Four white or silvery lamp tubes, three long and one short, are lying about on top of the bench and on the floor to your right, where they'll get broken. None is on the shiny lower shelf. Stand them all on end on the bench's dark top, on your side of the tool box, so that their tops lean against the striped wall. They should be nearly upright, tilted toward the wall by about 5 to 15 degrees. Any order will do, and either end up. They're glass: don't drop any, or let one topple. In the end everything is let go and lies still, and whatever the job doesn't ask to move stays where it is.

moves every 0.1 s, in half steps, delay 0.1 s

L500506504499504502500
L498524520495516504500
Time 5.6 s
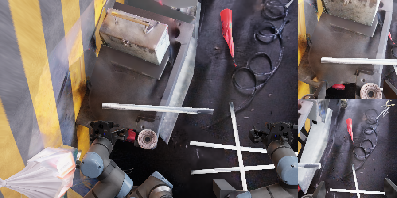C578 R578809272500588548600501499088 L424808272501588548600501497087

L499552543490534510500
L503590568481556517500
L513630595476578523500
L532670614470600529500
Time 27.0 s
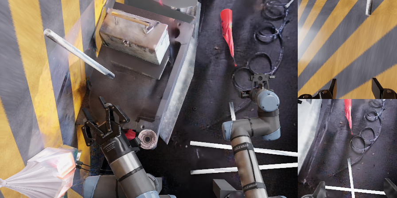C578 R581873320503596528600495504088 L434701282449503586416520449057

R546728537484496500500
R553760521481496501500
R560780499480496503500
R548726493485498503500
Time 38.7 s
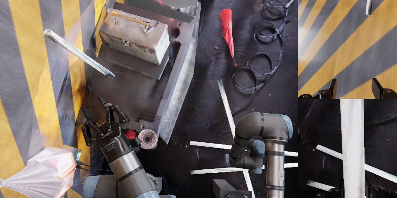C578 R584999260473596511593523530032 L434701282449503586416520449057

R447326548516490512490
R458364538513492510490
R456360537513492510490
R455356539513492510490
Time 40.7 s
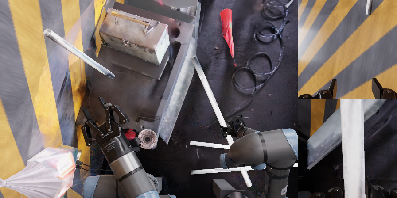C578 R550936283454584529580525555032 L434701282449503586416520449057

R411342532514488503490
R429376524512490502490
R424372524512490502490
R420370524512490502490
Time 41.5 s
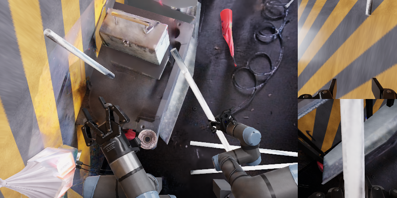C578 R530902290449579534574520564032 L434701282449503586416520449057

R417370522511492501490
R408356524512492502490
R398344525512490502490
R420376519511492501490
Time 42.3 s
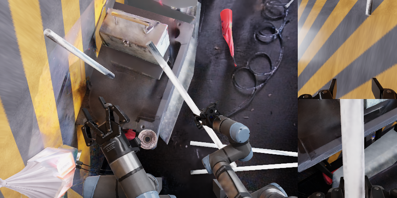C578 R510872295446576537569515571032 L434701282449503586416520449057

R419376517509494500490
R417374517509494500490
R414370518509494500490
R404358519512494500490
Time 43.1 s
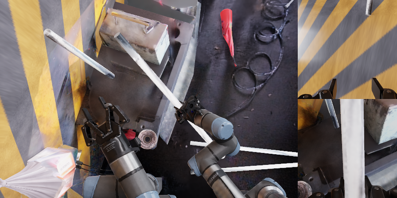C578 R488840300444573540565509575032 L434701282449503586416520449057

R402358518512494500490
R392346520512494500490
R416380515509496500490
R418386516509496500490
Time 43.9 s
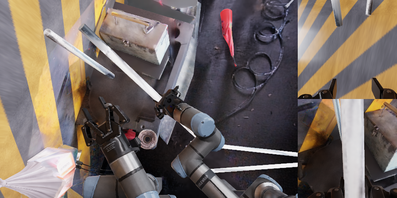C578 R468812304442569543562503578032 L434701282449503586416520449057

R448432510506496501490
R466454508
R479470504
R489482503
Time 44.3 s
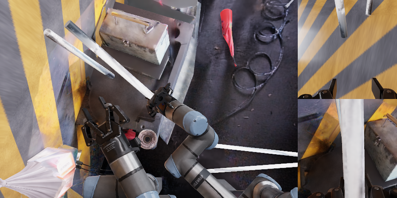C578 R461804305441568544561502579032 L434701282449503586416520449057

R495490502
R497494501
hold
hold
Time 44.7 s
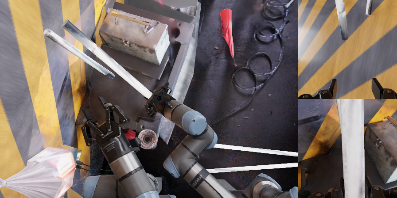C578 R460802305441568544560501580032 L434701282449503586416520449057

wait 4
R486496508502500501490
R448482528505498507490
R391464558512494516490
R328444589520492525490
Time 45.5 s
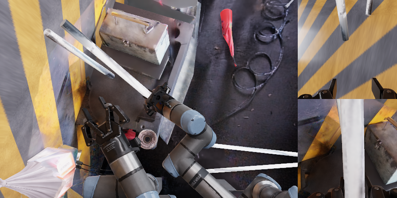C578 R458802307440567544560501580032 L434701282449503586416520449057

R269434613528488536490
R305448592524490530490
R277452597528486536490
R260464596530484540490
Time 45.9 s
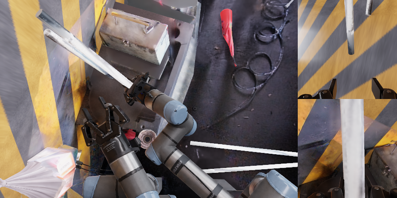C578 R436795318431555547557500582032 L434701282449503586416520449057

R306476574523488532490
R291486573526486535490
R293502562528486536490
R295512554528486539490
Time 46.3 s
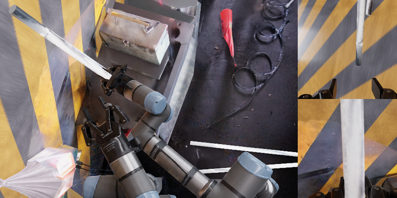C578 R407791330421537548552499586032 L434701282449503586416520449057

R315522543526486535490
R358522528521490528490
R408518517514492520490
R448512507507496511490
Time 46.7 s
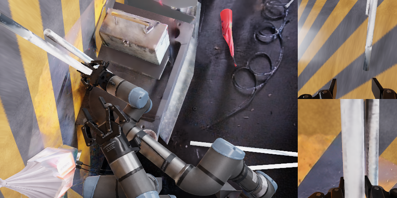C578 R388793334415522547548497588032 L434701282449503586416520449057

R473506503503498506490
R487504499
R494502499
hold
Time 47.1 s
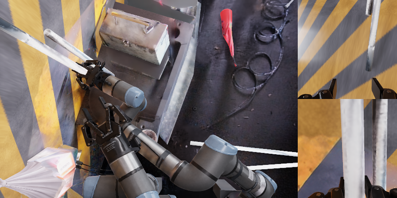C578 R383794335413518547547497588032 L434701282449503586416520449057

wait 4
R500502500
R500504500
R500506500
R500508500
R500510500
R500510500
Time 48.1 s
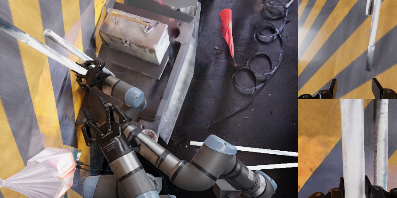C578 R383795335413517547547497588032 L434701282449503586416520449057

R500512500
R500512500
R500512500
R500510500
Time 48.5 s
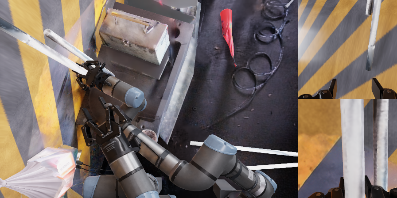C578 R383795335413517547547497588032 L434701282449503586416520449057

R500510500
R500510500
R500512500
R500512500
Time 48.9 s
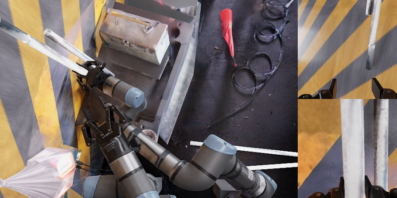C578 R383796335413517547547497588032 L434701282449503586416520449057

R500512500
R500512500
R499512502
R499512502
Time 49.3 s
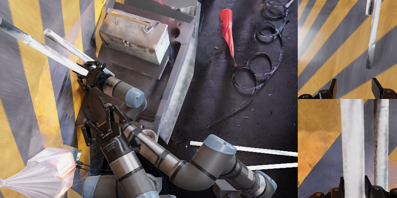C578 R383797335413517547547497588032 L434701282449503586416520449057

R499512502
R500500500
hold
R500498500
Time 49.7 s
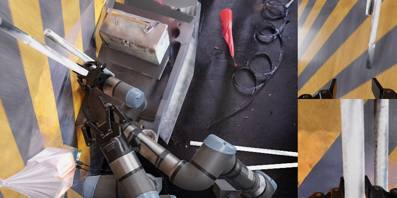C578 R383797335413517547547497588032 L434701282449503586416520449057

R500496500
R500494500
R500492500
R498490499
R500492500
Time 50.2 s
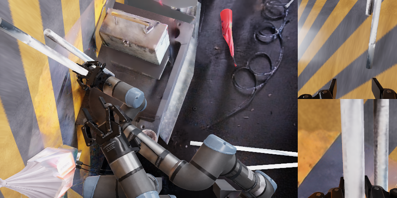C578 R383797335413518547547497588032 L434701282449503586416520449057

R500492500
R500492500
R500494500
R500494500
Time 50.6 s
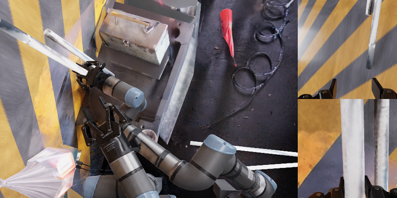C578 R382797335413518547547497588032 L434701282449503586416520449057

R497498501
R495500502
R492504502
R491508504
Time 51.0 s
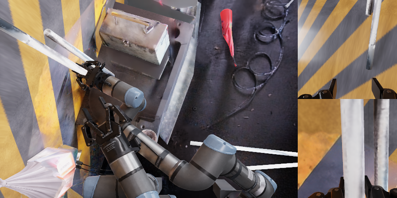C578 R382796335413517547547497588032 L434701282449503586416520449057

R491514504
R491514504499500497490
R494512503499500497527
R495510502499500497527
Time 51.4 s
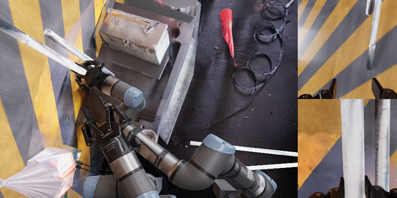C578 R381796335413518547547497588032 L434701282449503586416520449057

R497510501499500497527
R497508501499500497527
R500508500500500500524
R500506500500500500508
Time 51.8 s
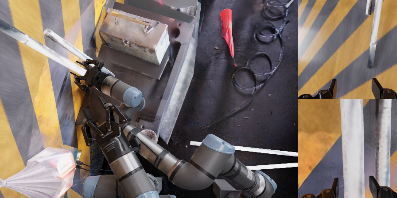C578 R381797335414518547547496588059 L434701282449503586416520449057

R507498495
R514492492
R532476479498500496500
R552456469497498494500
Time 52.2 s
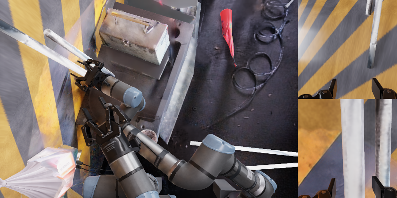C578 R381798335414519547547497588058 L434701282449503586416520449057

R567440455495496488500
R579432446495496484500
R579430437494494478500
R577430433493494475500
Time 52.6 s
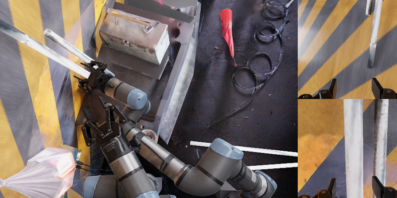C578 R388792330414523545546496589058 L434701282449503586416520449057

R565438438493494475500
R553446443492494477500
R536462456494496483500
R524474470497498489500
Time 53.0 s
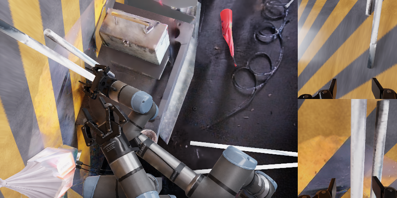C578 R396785323416533543543494590058 L434701282449503586416520449057

R514484483498498495500
R508490491
R506492494
R505492496
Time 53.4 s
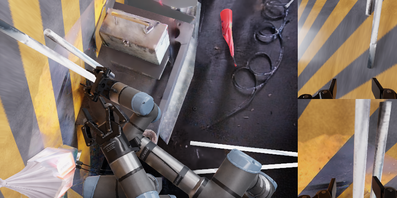C578 R398783321417537542542493590058 L434701282449503586416520449057

R504494498
R503496499
hold
hold
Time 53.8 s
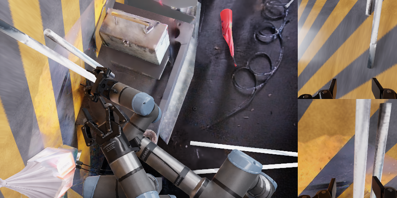C578 R398782320417537541542493591058 L434701282449503586416520449057

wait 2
R512514519499502497500
R550552563502508488500
R613610626505516475500
R694684697505524459500
R676664673505520464500
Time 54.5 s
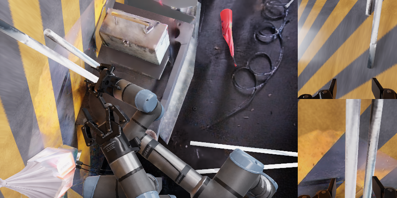C578 R404787327419540544544491589058 L434701282449503586416520449057

R638628631502516471500
R701668657500518463500
R658632619501514470500
R768704668496520454500
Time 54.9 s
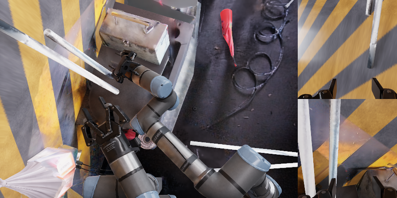C578 R428808349431551552550482585058 L434701282449503586416520449057

R721666629496516463500
R675630597496512470500
R767686614492518461500
R713648586493514468500
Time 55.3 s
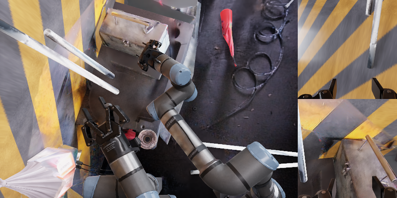C578 R454826364443561555552475582058 L434701282449503586416520449057

R676622567493512475500
R782682574487514463500
R728648555489512471500
R688620542490508476500
